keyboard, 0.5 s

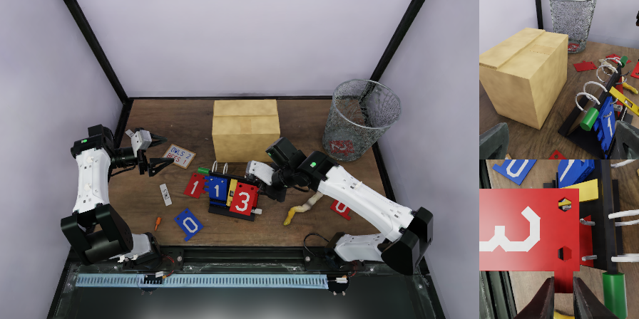R 60 754 345, -49 86 11, 25 2 97, 13. L -232 676 444, 89 27 36, 38 -1 -93, 77. Camera 959, -1 86 52, 100 1 0

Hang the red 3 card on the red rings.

R> d2 f4 w11 x13
